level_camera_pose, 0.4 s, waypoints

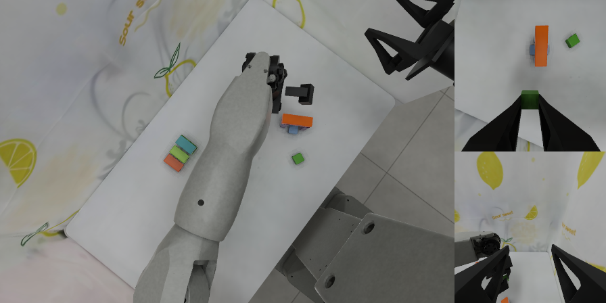R 253 403 242, -79 11 60, 60 0 80, 74. L 115 703 184, 22 98 -2, -15 1 -99, 28. Camera 839, 0 100 7, 100 0 0
R563601310421511560560500580074 L529676296522598498485501401028

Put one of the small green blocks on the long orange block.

R563601310421511560560500580075 L544676288521598498487501401000
